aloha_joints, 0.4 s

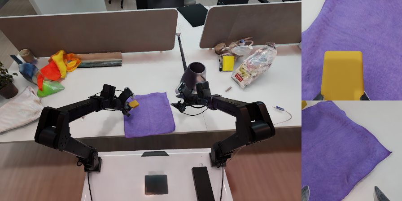R joints 14 82 38 -1 -38 -27, 314 -130 98, 40 72 -58, 84 -54 -10, 68. L joints -20 81 42 -14 24 30, 301 131 77, 36 -56 -75, -83 -56 2, 33. Camera -194 7 847, 57 0 -82, -3 -100 -3
[-0.344, 1.420, 0.730, -0.237, 0.415, 0.529, 0.37, 0.239, 1.430, 0.656, -0.013, -0.659, -0.465, 0.77]

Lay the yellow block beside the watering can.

[-0.567, 1.655, 0.967, -0.349, 0.552, 0.811, 0.00, 0.319, 1.676, 0.723, -0.008, -1.001, -0.903, 0.77]
